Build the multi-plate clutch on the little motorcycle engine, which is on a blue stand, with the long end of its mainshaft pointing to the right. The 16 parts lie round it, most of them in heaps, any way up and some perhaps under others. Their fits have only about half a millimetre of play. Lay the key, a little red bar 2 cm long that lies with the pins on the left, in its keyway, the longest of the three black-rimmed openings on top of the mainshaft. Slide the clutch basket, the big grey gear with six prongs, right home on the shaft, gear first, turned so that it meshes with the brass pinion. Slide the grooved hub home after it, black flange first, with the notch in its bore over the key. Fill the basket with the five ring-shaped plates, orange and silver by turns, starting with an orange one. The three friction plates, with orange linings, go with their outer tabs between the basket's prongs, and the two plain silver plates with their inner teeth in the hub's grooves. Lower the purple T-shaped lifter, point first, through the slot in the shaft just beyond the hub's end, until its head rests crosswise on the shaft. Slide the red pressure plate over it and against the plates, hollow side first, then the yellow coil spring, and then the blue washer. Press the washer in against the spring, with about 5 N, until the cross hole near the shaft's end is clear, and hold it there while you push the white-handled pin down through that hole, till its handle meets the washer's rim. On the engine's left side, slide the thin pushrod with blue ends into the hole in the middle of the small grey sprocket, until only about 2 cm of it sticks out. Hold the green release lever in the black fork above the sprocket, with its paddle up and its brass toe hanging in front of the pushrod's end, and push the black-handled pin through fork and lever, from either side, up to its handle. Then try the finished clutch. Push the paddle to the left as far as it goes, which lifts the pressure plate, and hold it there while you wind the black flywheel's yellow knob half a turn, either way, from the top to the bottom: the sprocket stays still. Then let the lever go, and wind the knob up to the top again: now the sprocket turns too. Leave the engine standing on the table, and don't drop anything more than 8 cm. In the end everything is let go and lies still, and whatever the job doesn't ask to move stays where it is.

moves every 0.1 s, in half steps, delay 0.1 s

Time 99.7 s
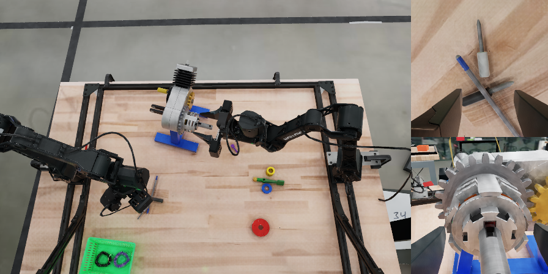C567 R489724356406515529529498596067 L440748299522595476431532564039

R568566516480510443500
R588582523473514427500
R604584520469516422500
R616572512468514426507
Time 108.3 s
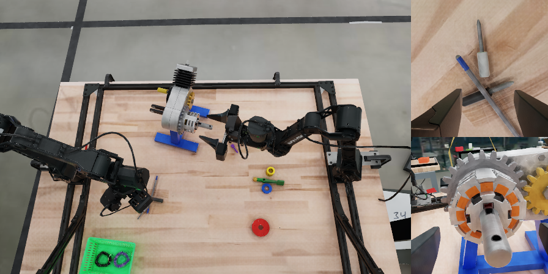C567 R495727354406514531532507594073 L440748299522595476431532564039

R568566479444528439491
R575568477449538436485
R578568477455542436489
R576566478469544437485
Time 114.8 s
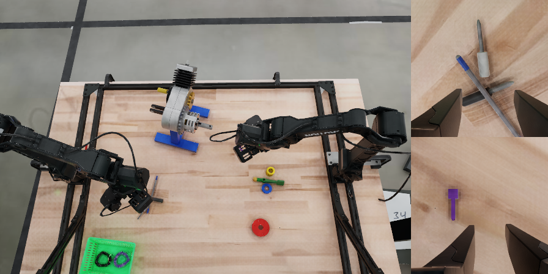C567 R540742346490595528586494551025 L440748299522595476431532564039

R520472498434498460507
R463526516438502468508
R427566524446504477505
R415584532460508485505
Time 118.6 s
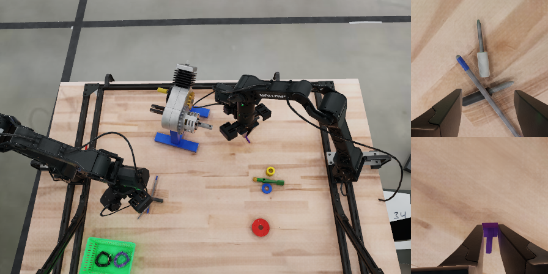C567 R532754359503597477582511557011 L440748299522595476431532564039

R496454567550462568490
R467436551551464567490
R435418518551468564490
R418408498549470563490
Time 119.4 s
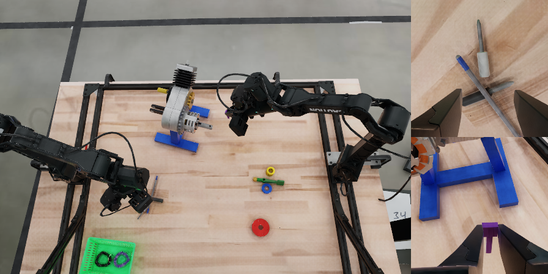C567 R511726367428566520536511593011 L440748299522595476431532564039

R412422446528492535490
R416424450527496533490
R443460462517498523490
R463492476511498512490
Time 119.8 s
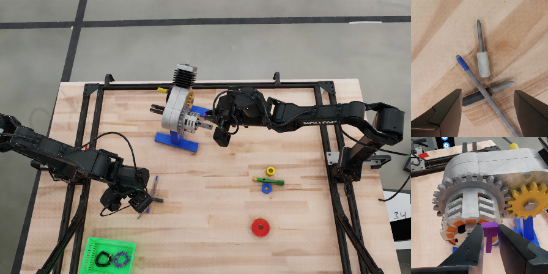C567 R494712357413543526530501596011 L440748299522595476431532564039

R485506493505500504490
R497504500
hold
hold
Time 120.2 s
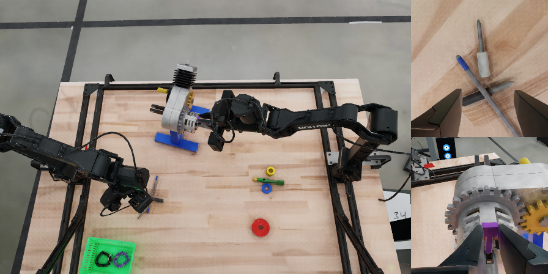C567 R490712355412539527529499596011 L440748299522595476431532564039

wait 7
R502506501
R502508501503500503490
R502506501
R501506498
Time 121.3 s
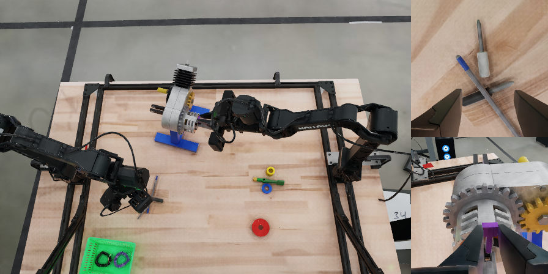C567 R491713355412538528529498596011 L440748299522595476431532564039

R500508500
R498510499
R500506497
R500506500
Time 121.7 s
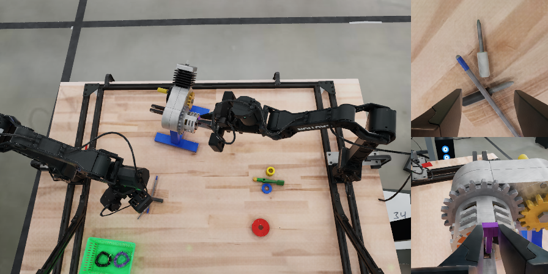C567 R491714355412537528529498596011 L440748299522595476431532564039

R498508499
R498510499
R501512498
R501508498
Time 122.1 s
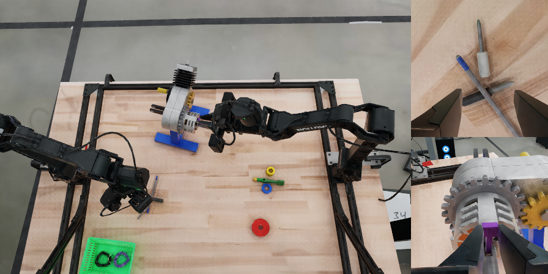C567 R491715355411537528529498596011 L440748299522595476431532564039

R500508500
R498510499
R500512500
R500510500
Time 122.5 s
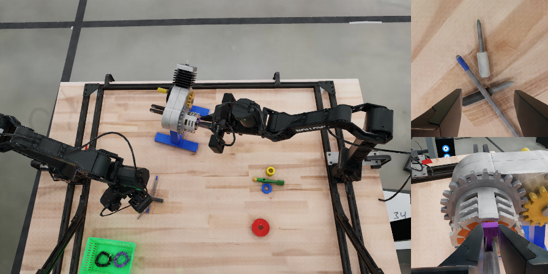C567 R491717355411537528529498596011 L440748299522595476431532564039

R498508499
R500510500
R500512500
R500510500
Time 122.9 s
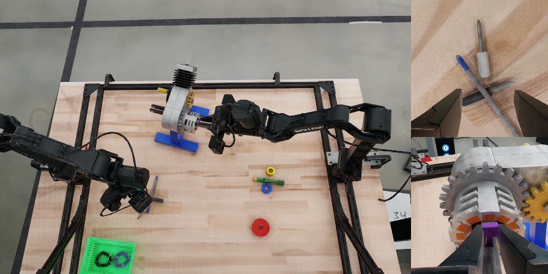C567 R491719355411537528529498596011 L440748299522595476431532564039

R500508500
R500508500
R500506497
R498504499
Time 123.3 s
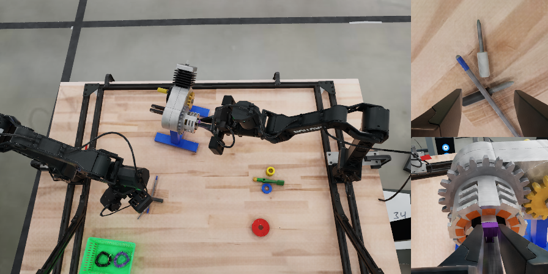C567 R491720355411537528529498596011 L440748299522595476431532564039

hold
hold
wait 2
R500500500500500500514
R500498500500500500510
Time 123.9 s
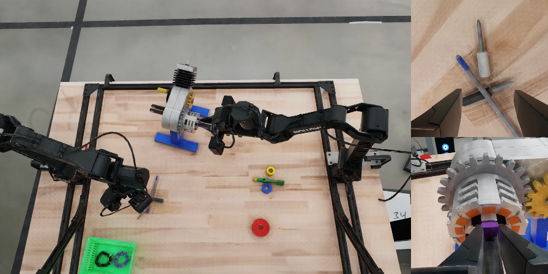C567 R491721355412537528529498596012 L440748299522595476431532564039

R500500500500500500508
hold
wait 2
R521488491497496495500
R541480485495492488500
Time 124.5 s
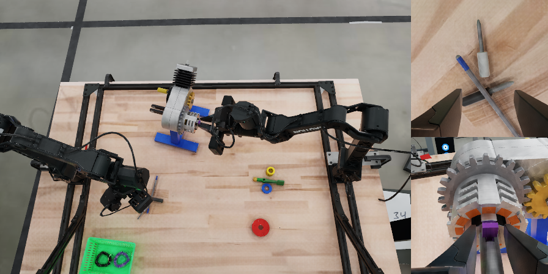C567 R491720355412538528529498596021 L440748299522595476431532564039

R562474464486480461511
R572474446478468439511
R582492415480464428516
R585512397486466427510
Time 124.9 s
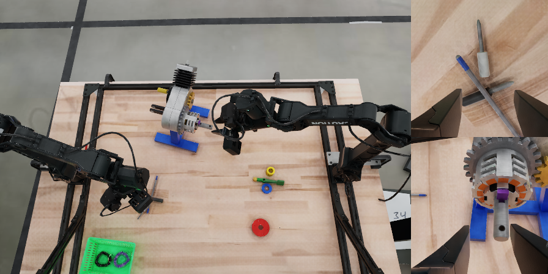C567 R504715347424565509514503599032 L440748299522595476431532564039

R579536386493472434512
R570544384497476442508
R562556384502480449510
R557558386506484453507
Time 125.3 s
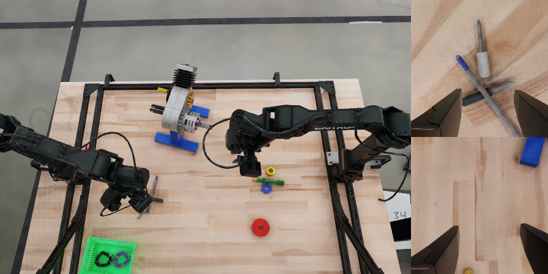C567 R519721324459591494495505600047 L440748299522595476431532564039

R553562388509486458509
R550564388510486461506
R548568388510488464507
R545570389512488468505
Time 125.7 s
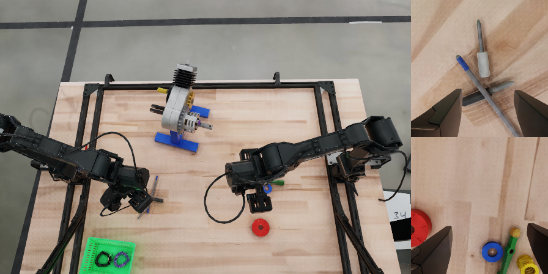C567 R529733301488599497486502599058 L440748299522595476431532564039

R542570394513490469506
R540566397513490472500
R529550422508492481500
R518536447506496487500
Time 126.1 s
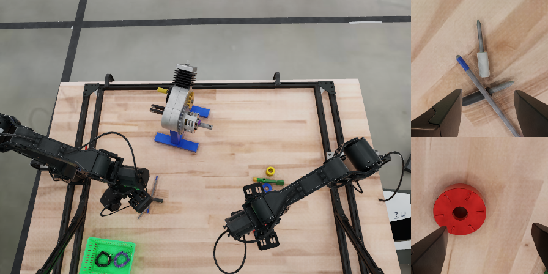C567 R537747280508600505478496597064 L440748299522595476431532564039

R507518477505498494500
R502504491
hold
hold
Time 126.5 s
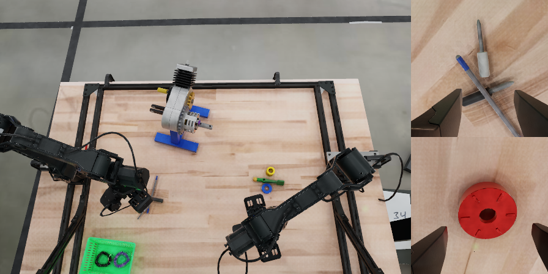C567 R539750275512599508476495597064 L440748299522595476431532564039

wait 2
R503524503495496496500
R506548505492490494500
R506554505494490495500
R506546502495494496500
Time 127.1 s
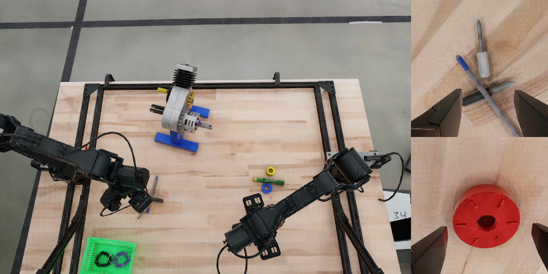C567 R540756277514599506472498596064 L440748299522595476431532564039

R504530501
R504518501
R502508501
hold
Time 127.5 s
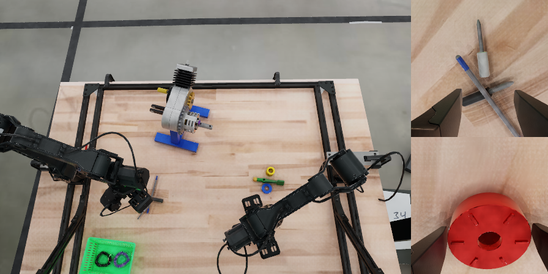C567 R540761277515599505471500596064 L440748299522595476431532564039

R500500500500500500483
R498500499500500500483
R500502500500500500490
R500500500500500500490
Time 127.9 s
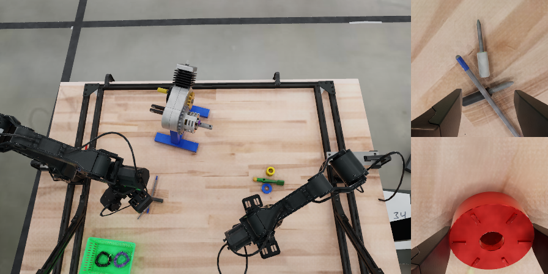C567 R540761277515599505471500596058 L440748299522595476431532564039

R502502501500500500490
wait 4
R499476504499500502490
R501452508499500504490
R490440533490508521490
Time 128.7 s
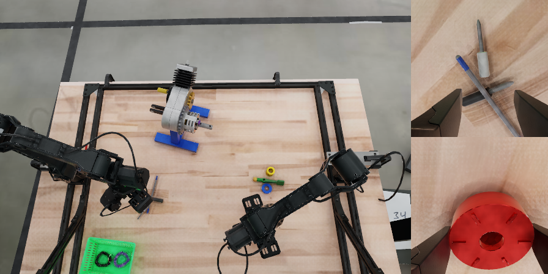C567 R540759277514599504471500596058 L440748299522595476431532564039

R481442560486512535490
R469450592482520553490
R462452607480522564490
R456456617483524569490
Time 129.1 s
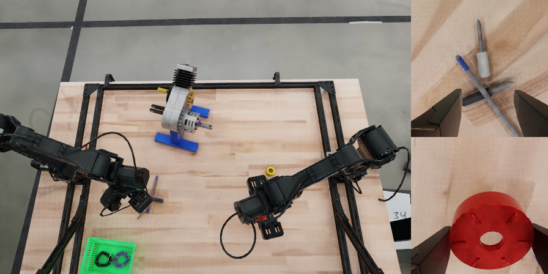C567 R537748291487599494480504598058 L440748299522595476431532564039

R454454616487524571490
R451452613493526570490
R445450614497528568490
R441450613503528568490
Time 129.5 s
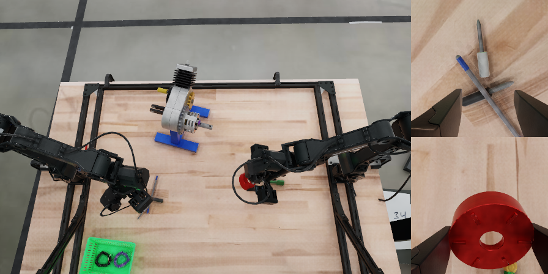C567 R527740314442581493496505600058 L440748299522595476431532564039

R441450613507528569490
R439450609511530567490
R437448609515532565490
R436454600516530558490
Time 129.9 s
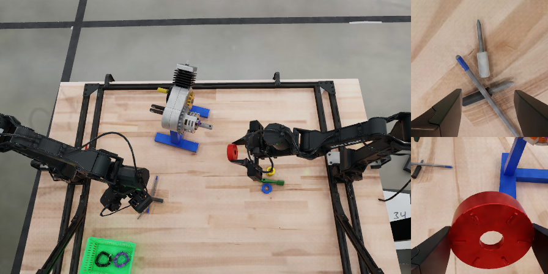C567 R515731336412546511514502599058 L440748299522595476431532564039

R435458592517528554490
R443470561513516534490
R453484536505508515490
R473494514
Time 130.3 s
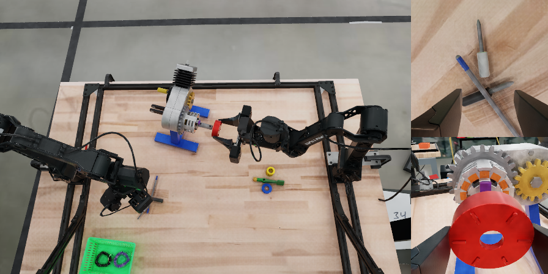C567 R503725352406516529529499596058 L440748299522595476431532564039

R493496505
R500496500
R500496500
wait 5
R499498502
R497498503
R495496503
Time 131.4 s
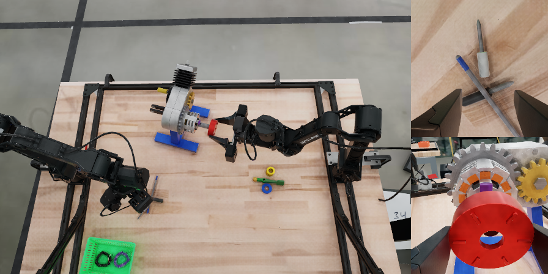C567 R500725352406516529529499596058 L440748299522595476431532564039

R492498504
R490498502
R493502502
R493502502
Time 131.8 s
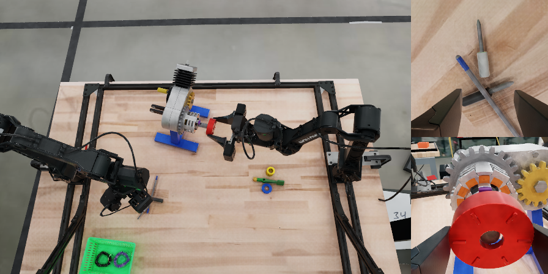C567 R499724353406516529529499596058 L440748299522595476431532564039

R493500502
R490498505
R490498502
R489498504
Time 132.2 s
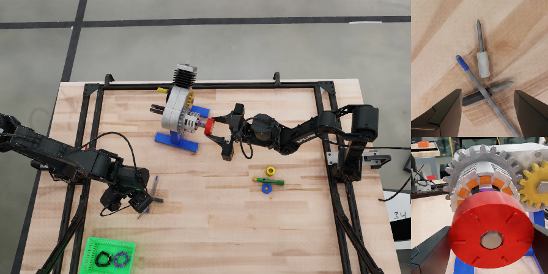C567 R498724353406516529529499596058 L440748299522595476431532564039

R492498504
R492500504
R492500504
R489500504
